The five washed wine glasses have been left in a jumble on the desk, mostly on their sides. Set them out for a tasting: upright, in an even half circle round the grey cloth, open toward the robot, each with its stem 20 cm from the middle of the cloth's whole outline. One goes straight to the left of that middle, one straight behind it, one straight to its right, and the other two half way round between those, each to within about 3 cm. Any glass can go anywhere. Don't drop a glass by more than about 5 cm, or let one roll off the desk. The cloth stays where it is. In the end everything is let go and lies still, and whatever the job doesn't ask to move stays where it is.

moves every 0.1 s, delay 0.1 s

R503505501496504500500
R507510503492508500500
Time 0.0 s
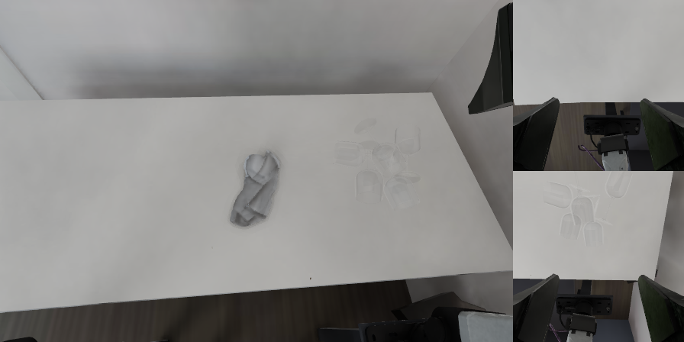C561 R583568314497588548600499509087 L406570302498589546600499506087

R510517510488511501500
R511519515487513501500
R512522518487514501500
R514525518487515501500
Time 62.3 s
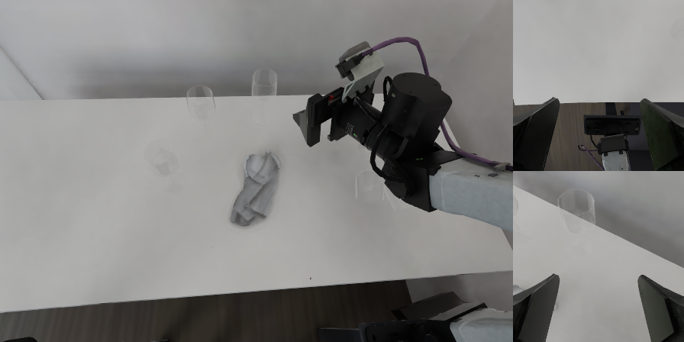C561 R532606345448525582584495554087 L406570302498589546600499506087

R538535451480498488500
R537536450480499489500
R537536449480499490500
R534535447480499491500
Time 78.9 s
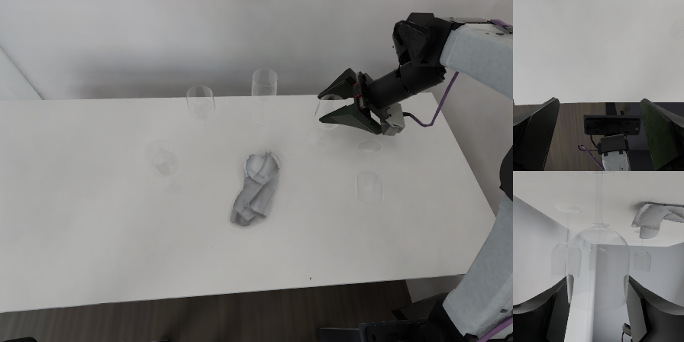C561 R539615348436576507494504400055 L406570302498589546600499506087

R500505498497501500490
R500505498
R500505498
R500505498
R500505498
R500505498
R500504498
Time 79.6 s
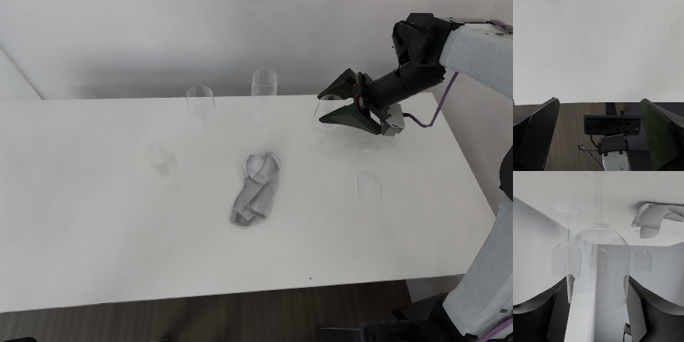C561 R539615348436576507493504400055 L406570302498589546600499506087

R500504498
R500504498
R500504498498500500533
R500504498498500500533
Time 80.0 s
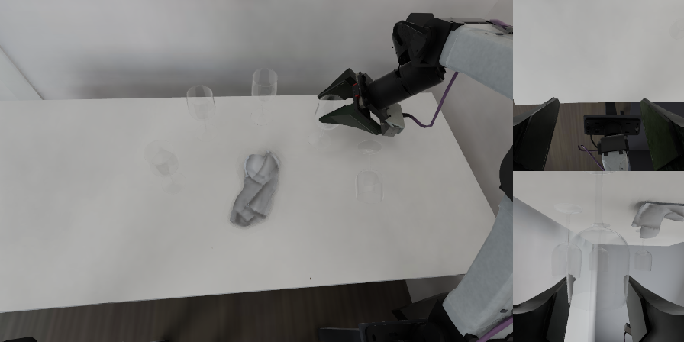C561 R539615348436576507493503400056 L406570302498589546600499506087

R500504498498500500529
hold
hold
R500498499
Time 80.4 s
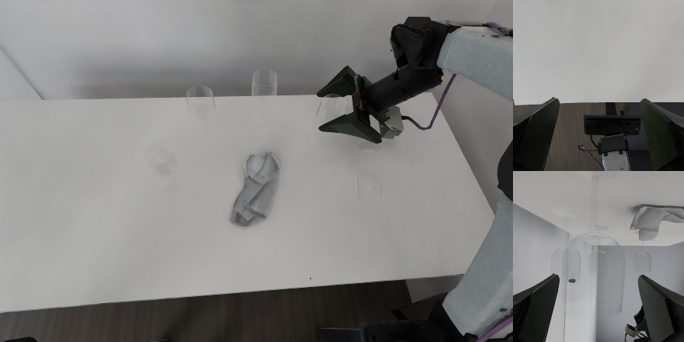C561 R539616347436576506493502400087 L406570302498589546600499506087

R500498499
R504487492498499500500
R508475484496497499500
R511461487500497500500
R513448495507496501500
R514442502516495500500
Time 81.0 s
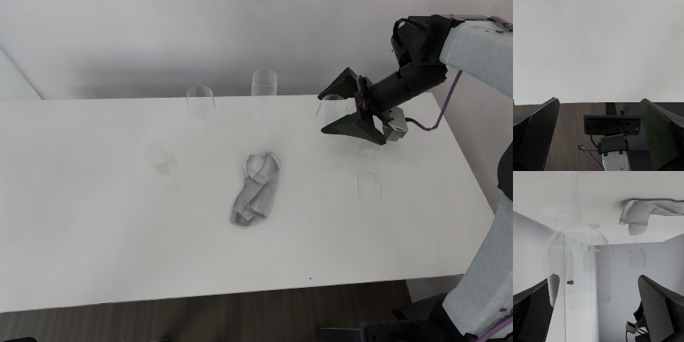C561 R539614344436577500494496400087 L406570302498589546600499506087

R516437505523494498500
R515444498527491494500
R514451490528488490500
R515465482526486485500
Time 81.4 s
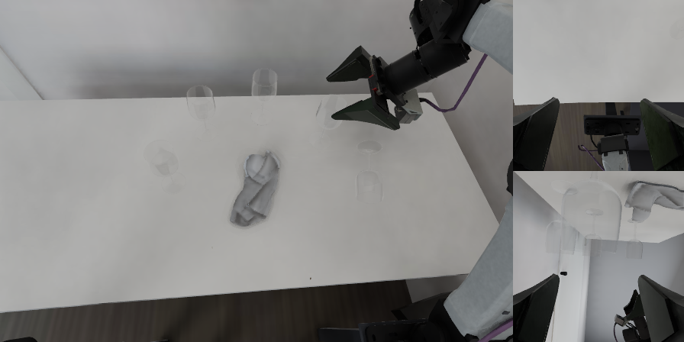C561 R541603345437577507500509400087 L406570302498589546600499506087

R515479477523485481500
R516492472519484478500
R517499471517483476500
R516500472516481475500
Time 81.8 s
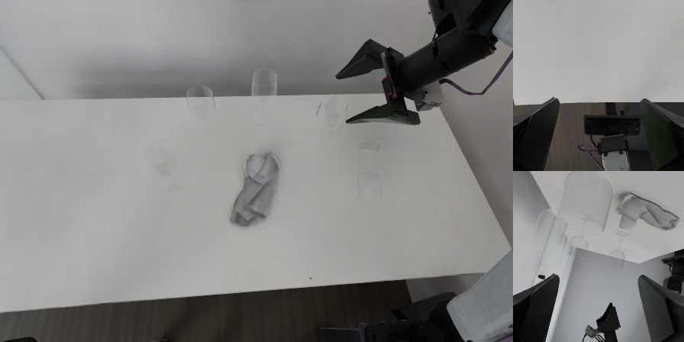C561 R545599339448584513515524404087 L406570302498589546600499506087

R517500473516480475500
R519499475517480475500
R520500475517480475500
R521499479519480475500
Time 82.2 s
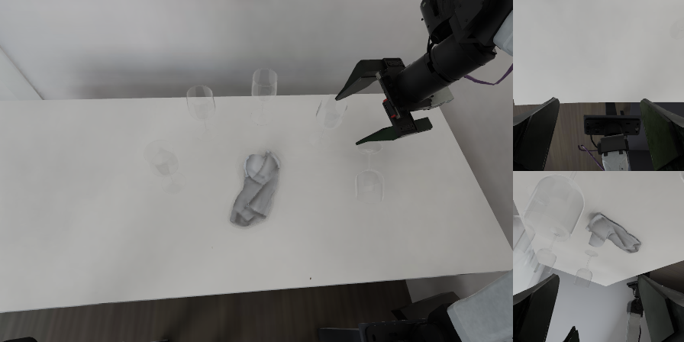C561 R547602330464592512537526411087 L406570302498589546600499506087

R522498483520480476500
R523498489522481476500
R523497494524481477500
R523496497525481477500
